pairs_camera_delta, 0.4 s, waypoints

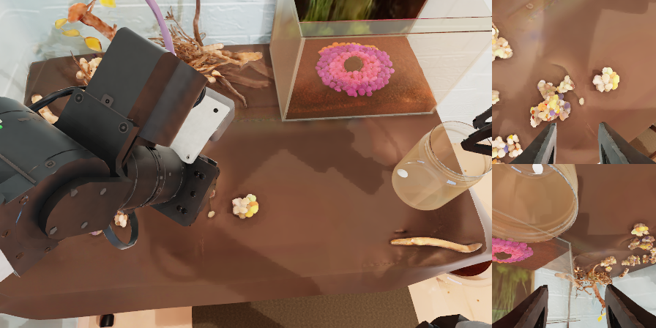R 288 -39 426, -52 13 84, -61 63 -48, 40. L -67 12 425, 21 2 98, 86 47 -20, 28. Camera 554, 4 -47 -88

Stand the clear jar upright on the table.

R: position x=-3 y=+4 z=-5 rotation rx=-1.4 ry=-0.5 rz=+0.2 grip=+1 | L: position x=+0 y=+0 z=+0 rotation rx=-0.1 ry=+0.0 rz=+0.0 grip=+1
